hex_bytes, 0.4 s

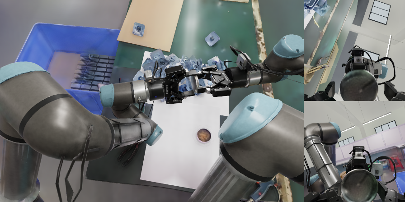R 152 627 382, -99 -1 -17, -17 31 94, 68. L 150 626 383, 99 0 17, -5 -95 31, 88. Camera 902, 0 89 45, 100 0 0

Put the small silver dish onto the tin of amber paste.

80480680580080080057A7FB7FD8008008008000C1
